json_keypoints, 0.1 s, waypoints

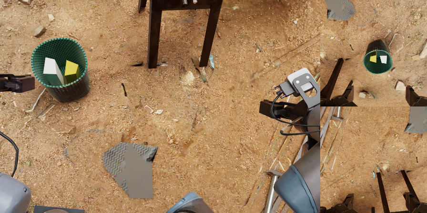R 385 -309 643, 45 4 -89, -6 100 1, 87. L 371 329 653, 47 2 -88, -4 100 0, 88. Camera 152 16 1307, 28 -5 -96, 9 -99 8
{"right": {"points": [330.6, -313.1, 750.3, 388.3, -362.2, 642.9, 381.5, -255.2, 643.9]}, "left": {"points": [315.6, 326.5, 759.1, 369.6, 382.6, 653.2, 373.3, 275.1, 652.7]}}

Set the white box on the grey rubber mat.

{"right": {"points": [419.1, -263.7, 718.8, 487.1, -293.3, 610.4, 446.3, -194.2, 610.7]}}
